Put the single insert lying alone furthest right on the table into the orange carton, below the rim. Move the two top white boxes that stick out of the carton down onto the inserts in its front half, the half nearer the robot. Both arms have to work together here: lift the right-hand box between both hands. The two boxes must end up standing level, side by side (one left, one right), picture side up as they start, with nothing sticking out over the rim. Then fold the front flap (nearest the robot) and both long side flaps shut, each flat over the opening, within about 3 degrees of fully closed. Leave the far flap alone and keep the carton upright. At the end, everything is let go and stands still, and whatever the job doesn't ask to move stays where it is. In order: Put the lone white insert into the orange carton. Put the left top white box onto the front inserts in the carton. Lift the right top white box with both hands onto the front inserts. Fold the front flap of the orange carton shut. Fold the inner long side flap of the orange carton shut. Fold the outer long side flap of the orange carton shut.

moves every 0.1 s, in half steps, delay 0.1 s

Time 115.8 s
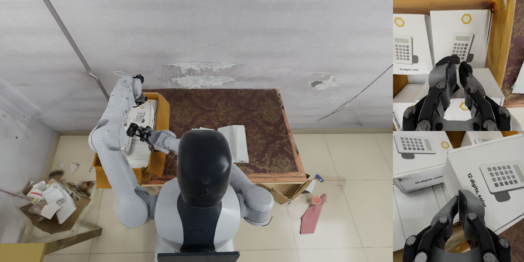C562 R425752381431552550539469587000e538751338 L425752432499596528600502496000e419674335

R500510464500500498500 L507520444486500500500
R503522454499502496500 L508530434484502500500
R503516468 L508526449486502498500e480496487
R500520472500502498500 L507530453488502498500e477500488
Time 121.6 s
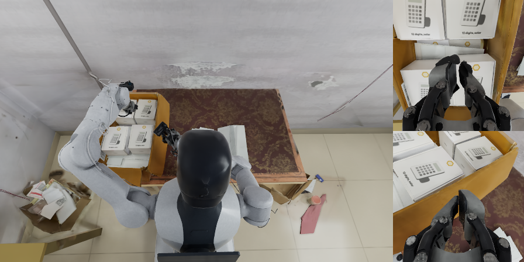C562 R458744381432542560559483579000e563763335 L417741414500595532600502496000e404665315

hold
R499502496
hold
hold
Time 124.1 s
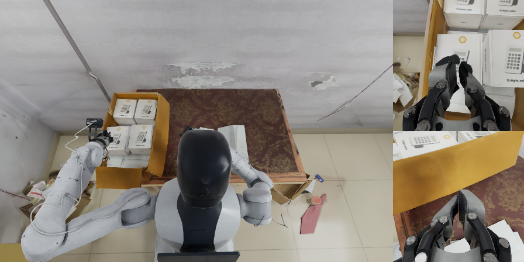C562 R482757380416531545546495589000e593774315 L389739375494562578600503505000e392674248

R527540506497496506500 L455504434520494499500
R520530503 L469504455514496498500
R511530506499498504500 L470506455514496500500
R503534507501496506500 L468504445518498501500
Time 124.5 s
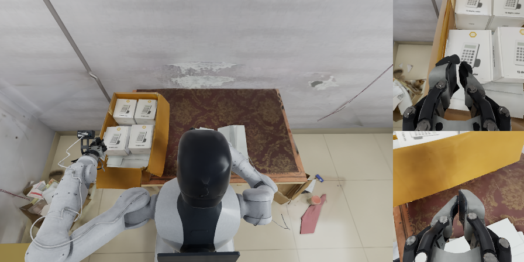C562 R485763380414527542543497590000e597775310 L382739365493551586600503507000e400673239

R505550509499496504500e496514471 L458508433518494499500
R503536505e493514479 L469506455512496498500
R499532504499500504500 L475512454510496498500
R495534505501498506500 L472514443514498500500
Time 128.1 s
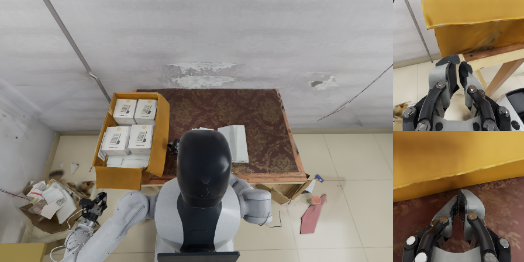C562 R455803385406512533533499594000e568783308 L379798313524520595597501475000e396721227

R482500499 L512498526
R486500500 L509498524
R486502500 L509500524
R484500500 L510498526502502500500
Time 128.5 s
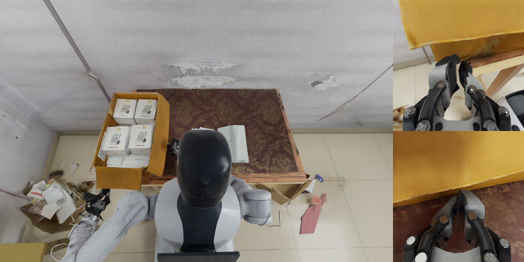C562 R452803385406512533533499595000e566783309 L381798319526520595597500474000e396722228

R488500500 L507498521
R490500500 L505500517
R490500500 L506502513498502500500
R490500500 L506502513
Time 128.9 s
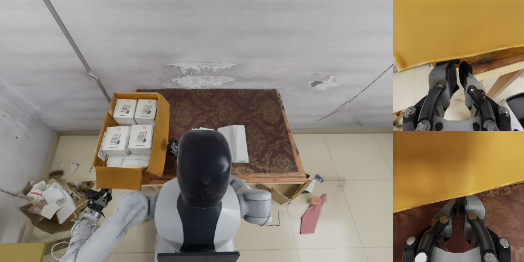C562 R450803386406512533533499595000e564783309 L383798322527520594596501473000e395723228

R490498500 L506500513
R492500501 L504500511
R494500499 L501500506
hold
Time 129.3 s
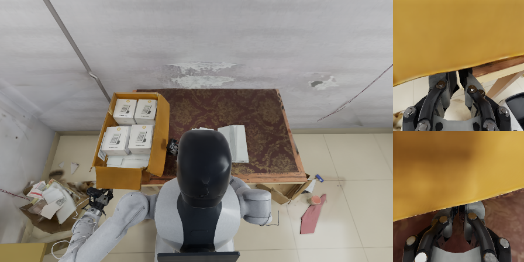C562 R448803386406512533533499595000e563782310 L384798324527520594596500472000e394722229

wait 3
L498486488500506500500
L498470473500510500500
L495462465500508500500
L496460461500508500500
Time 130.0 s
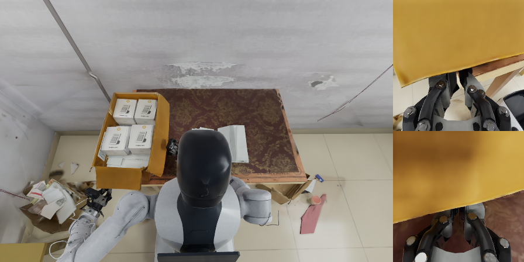C562 R448803386406512532533499595000e563782310 L384793320532519593595501467000e395718228

L498450459
L496442459
L498428461
L497420465
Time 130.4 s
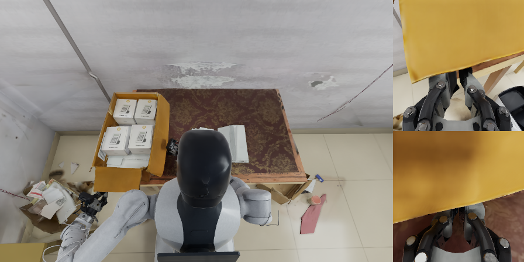C562 R448803386406512532533499595000e563782310 L383781313534519592594500465000e398708225

L498408475
L498402484
L505394497
L507394507e533408509
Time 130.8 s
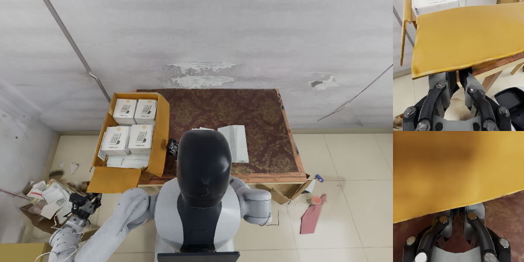C562 R448803386406512532533499595000e563782310 L383762310534519592594500466000e405693223

L514402526493502503500e529400525
L518410539489502504500
L525420559485502508500
L528430569480502509500e527396561
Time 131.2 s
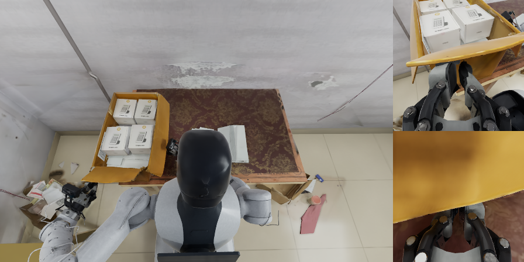C562 R448803386406512532533499595000e563782310 L386743318532525591594501467000e410676228

L532452570481504507500e517406573
L529478563481504507500
L527486561483502507500
L527496561483502507500
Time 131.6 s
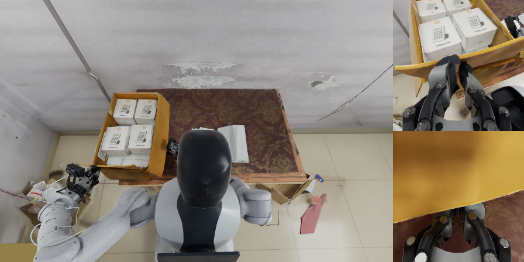C562 R448803386406512532533499595000e563782310 L391736332531537588594501466000e414661240

L529508563483504507500
L527512563483504505500
L527524559483504505500e493468570
L530536557481502507500
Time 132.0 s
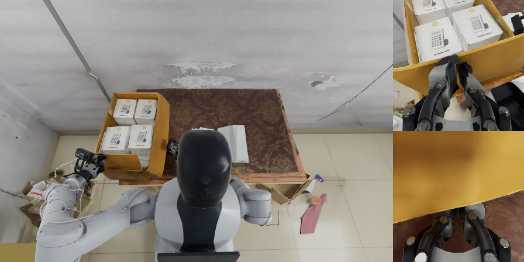C562 R448803386406512532533499595000e563782310 L395738346529548583594501466000e414653252

L529538547481502507500
L530542543479504507500
L526548540479502507500
L523542532483504507500
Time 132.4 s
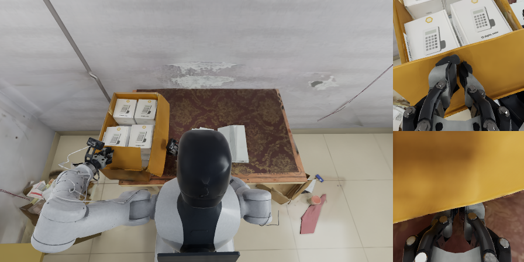C562 R448803386406512532533499595000e563782310 L399746355526560575594501466000e412650264

L519540519485504506500
L514538514487502504500
L513534510490502502500e483508520
L509524505494500501500e485508508
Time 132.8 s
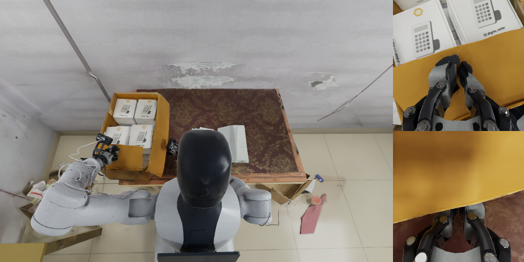C562 R448803386406512532533499595000e563782310 L402754359525568569594501465000e410649271

L505518505
L502518500
L502518498
L502516498
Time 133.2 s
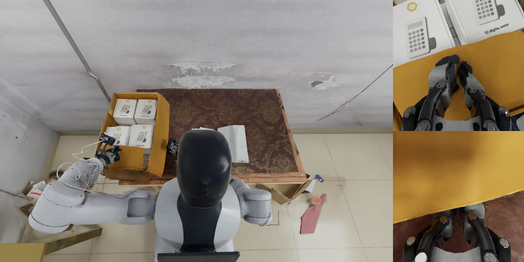C562 R448803386406512532533499595000e563782310 L403757359525568569594501465000e407651273

L500512498
L500512498
L498514498
L498514498
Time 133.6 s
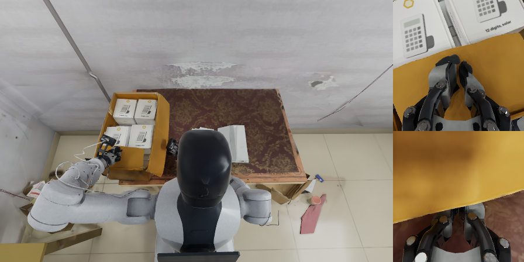C562 R448803386406512532533499595000e563782310 L403759360525568569594501465000e405652273

L498510498
L499510496
L499510494
L499510494
L499510494
L499508494
L499508494
L499510494
L499510494
L499510494
L499508494
L499508494
L499510494
R502492500 L494480487
R504482501 L491452478
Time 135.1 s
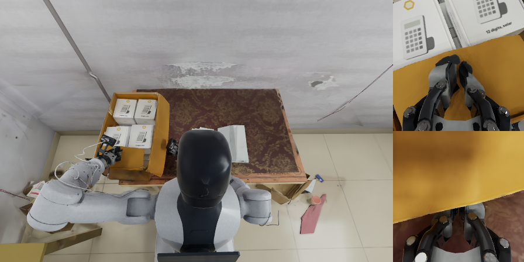C562 R448803385406512532532499595000e563782310 L403759359526568568594500465000e407651272

R506474501 L485430481
R506486503 L490458488
R512488502 L469478479506500501500
R518480501 L451482464509500497500
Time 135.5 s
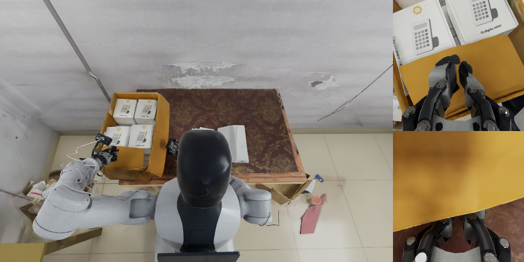C562 R449800385406513532532499595000e564783309 L401750355526568569593501463000e413649267

R520476503 L439478464510496498500
R522472501 L439490464510498498500
R526468502 L437500462511498496500e464536456
R530468503 L433504461511496494500e460540455
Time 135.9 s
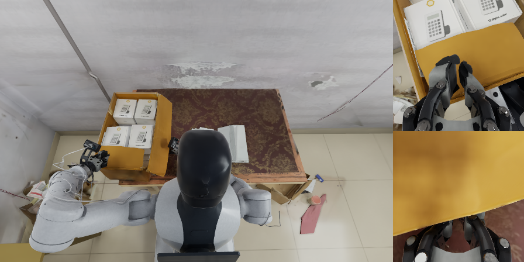C562 R453796385406512532532499595000e567783308 L389748347527563573593501464000e409652260

R520482503 L457500477507498497500
R522478501 L457502477507498497500
R528468500 L446504467510500498500
R534460501e515506484 L431508459511498496500
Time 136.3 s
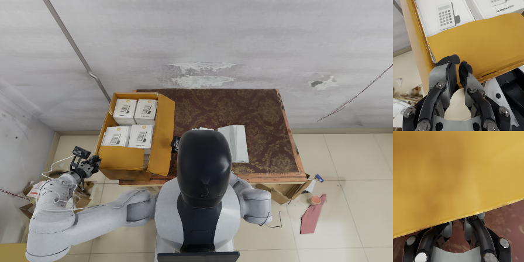C562 R458791385406512532532499595000e571783307 L380748341529557577593501464000e403658254

R522474501e506504487 L457504475507498497500
R522470503 L457502475507498497500
R526460502 L449502466509498497500e476524496
R532446503 L432508457510496498500e470530497
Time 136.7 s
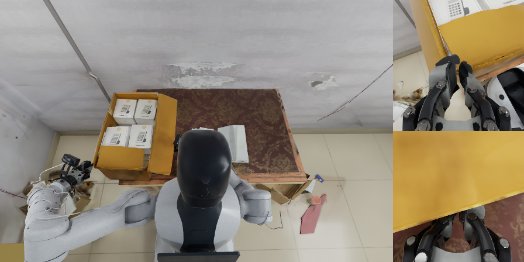C562 R462785385406513532532499595000e573784306 L370749335530552580593501464000e398665251

R522466501 L458508473
R518462503 L459518476507498497500
R518450501 L454526471511500494500
R522436503e498502498 L445534465513498494500e455550513
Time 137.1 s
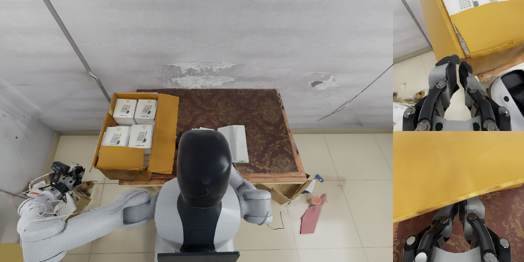C562 R466777384406513532532500595000e575783306 L361752329531546583593501464000e392671251

R516432502e490500502 L463550480513498496500e456550522
R510428502500500498500 L481570489509498495500
R506424501501500496500 L492576497511500494500
R497420504 L494574497513500494500
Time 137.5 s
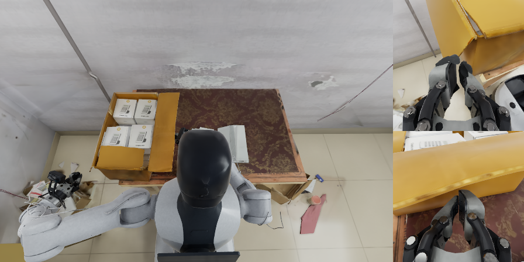C562 R468765384407516532532499595000e574783308 L357763327532536588594501465000e384683255

R488422502502500498500 L496576499511500494500
R484424502 L498576500511500496500
R490446502e471494518 L498546500e485548508
R480454501e463494515 L500548498505500497500e486550510
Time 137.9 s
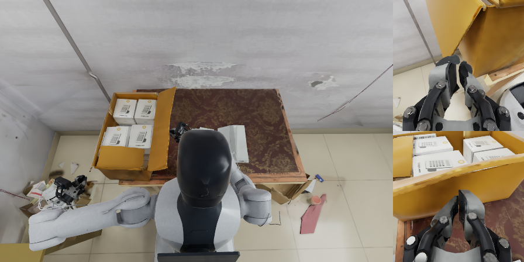C562 R465752385407517532532498595000e569780314 L357777327534529590593501464000e377697261

R467452503 L494556501511498496500
R459440502 L502576502511500496500
R474462500 L500550498
R464470498 L502538512504502499500
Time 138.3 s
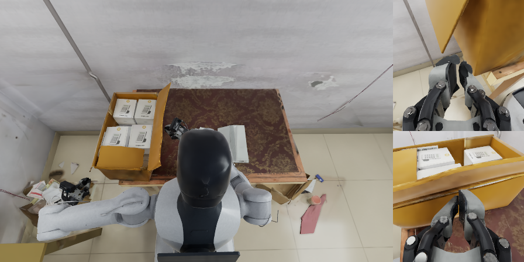C562 R459744385407516532532498595000e561778318 L356788327534522592594500465000e374709266

R447470502 L506544527509500497500
R438462497 L511548534511500496500e512582461
R436478498499500496500 L515534545509500497500e512562459
R429494501497500491500 L517518557507498497500e510542471
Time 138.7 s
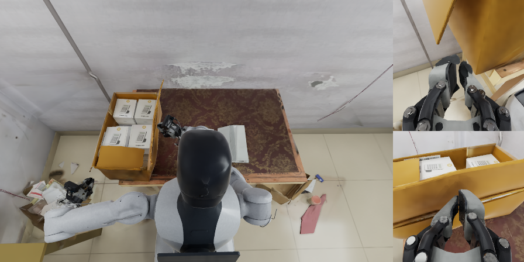C562 R448739386407518533533499594000e553774323 L358796331534519592594500465000e375717264

R431498500497498493500 L516498555506500499500
R433506500497498491500 L515494547
R431514502498500490500 L517498547
R436514498498500490500 L517496545e503510490
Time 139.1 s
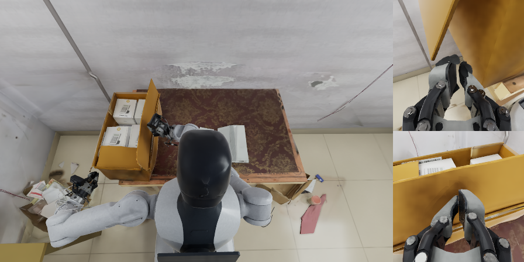C562 R435741386409525532533499594000e545768327 L361796342534517592594501465000e376721261

R441526499496498485500e476462527 L510496524e507512483
R445538502495498481500e479456531 L501494506
R457534502496500483500
R466534499496500485500
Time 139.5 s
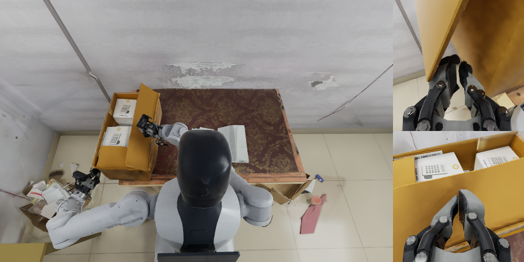C562 R424747386412535531533499595000e539761331 L363795345534516593594501465000e376722260

R474536500494500485500
R480534501494500487500e494468523 Le506508487
R484524502498500490500e502468527 Le506510485
R493522505501500492500 L498498502
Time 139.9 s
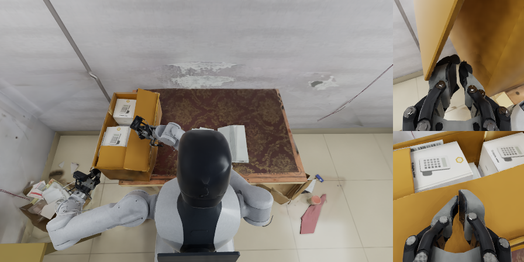C562 R419753386415544529532499595000e536756333 L363795345534516593594501465000e376723259

R497520504
R498518500
R498518500498500498500e512490514
R500512500e515486519
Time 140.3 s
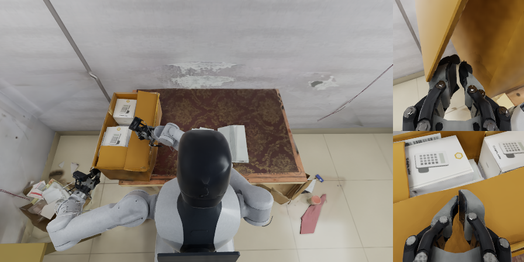C562 R418757385416545529532500595000e537755334 L363795345535516592594501465000e377723259

R505510505
R503514505 Le506508487
R502516502 Le506508487
R504516503 L496496501
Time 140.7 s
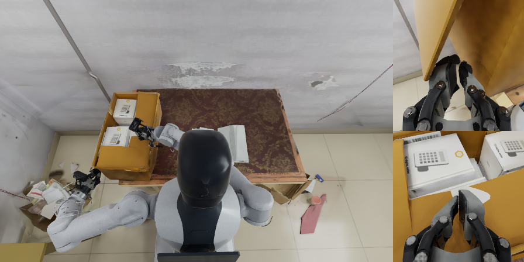C562 R418757386416545529532499595000e538753336 L363796345534516592594501465000e377724258

R504516501e509496507
R504516501e509496507
R506516501
R506516501
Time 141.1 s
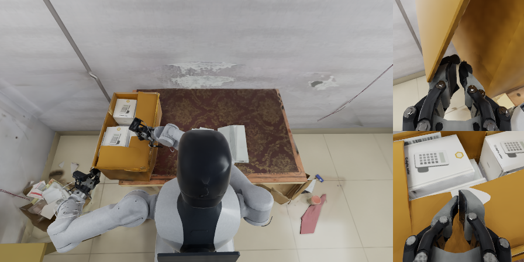C562 R418757386415545530532499595000e539753337 L363795345535516592594501465000e377724257

R506516501
R506514501
R506514501
R506516503
R506516503
R504514501
R504514501
R504514503
R516486498500500498514 L496490499
R529460494500500498506 L490480500
R533436495 L490476500
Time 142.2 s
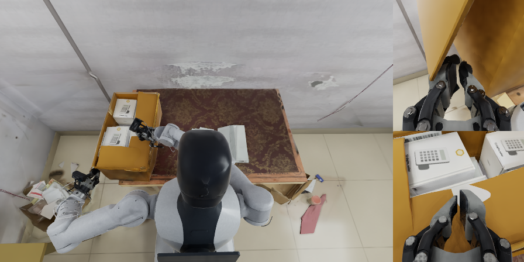C562 R421756385417547529532499595008e540753338 L361794345534517593594501465000e377723257

R518444499 L496484501
R534462501501504504520 L491480503
R559472501501506504521 L487474504
R569466500501506506514 L483470507e501492494
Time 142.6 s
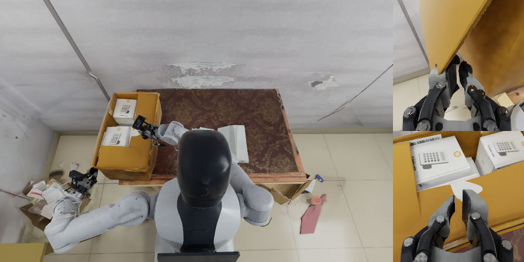C562 R429748384417546531534498594021e545753339 L359790345534517592594501465000e377721257

R543476498 L487480504e501498494
R543482498501504504525 L481480505
R559482497503506505524 L477476505
R575480501503508507515 L473470506
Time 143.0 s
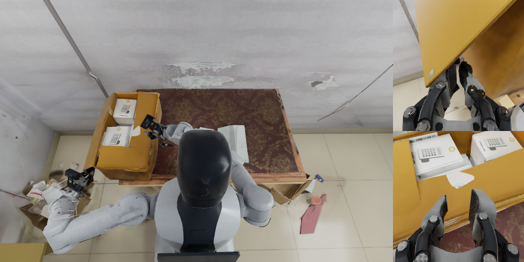C562 R440745384417544534538498593045e553757339 L356786345534517592594500465000e377720257

R548484501501506504500 L483480505
R548486501501506504525e524522486 L481474505
R561482499503506505525e531528483 L475464506
R575480501501508506515 L468454509
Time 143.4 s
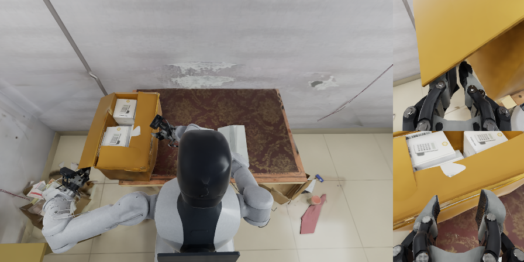C562 R451743384418542538542498591070e561761337 L351781346534517592594500465000e377718257

R548484501501506504500 L481470507
R546484501501506504525 L485466506
R561484499503506505525 L483456504
R575480501503508507515 L481444505e500470498
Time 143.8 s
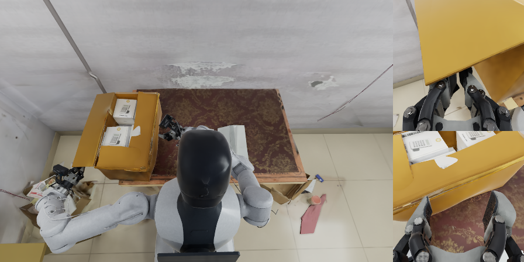C562 R462741383419540542546498589094e568764334 L347773347535517592594501465000e376715257

R548486501501504504500 L489464504e497472506
R548486501501504504525 L499462504
R563484500503506505524 L503448505500504498500
R577480502503510505515 L501432504502506498500
